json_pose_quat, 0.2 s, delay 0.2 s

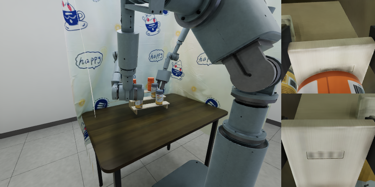R 470 -104 139, -1 31 -95, -99 14 5, 57. L 515 163 139, 7 -33 -94, 98 -15 13, 58. Camera -303 570 430, 81 -51 -30, -54 -84 0
{"right": {"position": [0.470, -0.104, 0.139], "rotation": [0.102, -0.645, 0.747, 0.122], "gripper": 0.057}, "left": {"position": [0.515, 0.163, 0.139], "rotation": [0.150, 0.755, 0.633, -0.078], "gripper": 0.058}}

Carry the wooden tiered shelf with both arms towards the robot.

{"right": {"position": [0.476, -0.127, 0.140], "rotation": [0.086, -0.650, 0.747, 0.112], "gripper": 0.038}, "left": {"position": [0.515, 0.141, 0.138], "rotation": [0.155, 0.751, 0.637, -0.081], "gripper": 0.038}}
